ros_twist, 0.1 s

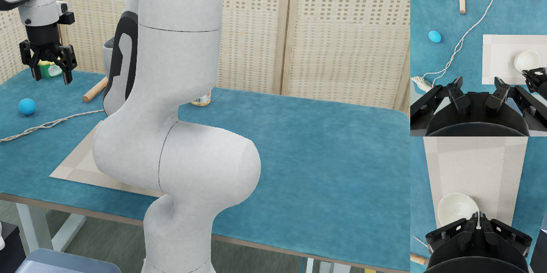R 364 4 62, 18 1 -98, -98 -8 -18, 5. L 380 252 220, 1 -1 -100, 6 -100 1, 80. Camera -507 -474 739, 79 28 -54, 33 -94 0

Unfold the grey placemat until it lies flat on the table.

right_twist: {linear: {x: 0.000, y: 0.000, z: 0.000}, angular: {x: 0.00, y: 0.00, z: 0.00}}
right_gripper: {position: 0.040}
left_twist: {linear: {x: 0.000, y: 0.000, z: 0.000}, angular: {x: 0.00, y: 0.00, z: 0.00}}
left_gripper: {position: 0.080}
